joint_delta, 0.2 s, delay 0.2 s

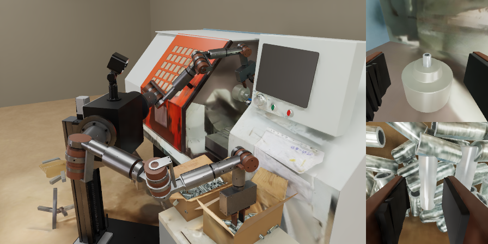R joints -9 59 28 -55 70 100 -102, 727 -322 76, 5 1 -100, 71 70 4, 27. L joints -48 82 -41 50 -12 73 73, 695 753 377, 20 41 -89, -66 -61 -43, 58. Torso joints 495. Base. Head 16 28. Camera 758 -1309 832, -23 91 -34, 97 25 0

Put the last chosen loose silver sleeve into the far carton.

R581503514515514583496531 L500500500500500500500499 B500500500
